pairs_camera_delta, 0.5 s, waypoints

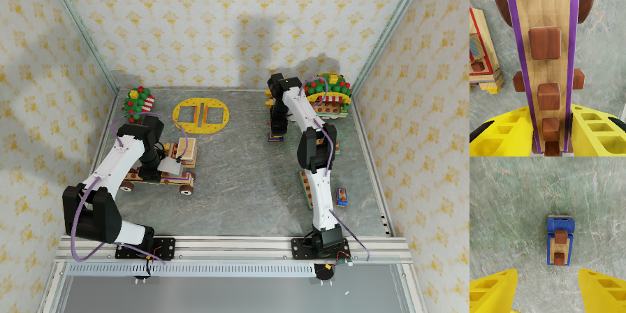R 172 -123 1074, -1 45 89, 2 89 -45, 58. L -270 64 909, -2 51 86, -7 86 -51, 31. Camera 954, 1 -49 -87

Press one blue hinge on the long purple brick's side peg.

R: position x=+5 y=+13 z=+0 rotation rx=-3.6 ry=+0.6 rz=+0.5 grip=-1 | L: position x=+0 y=+0 z=+0 rotation rx=+0.4 ry=+0.5 rz=+0.0 grip=-31
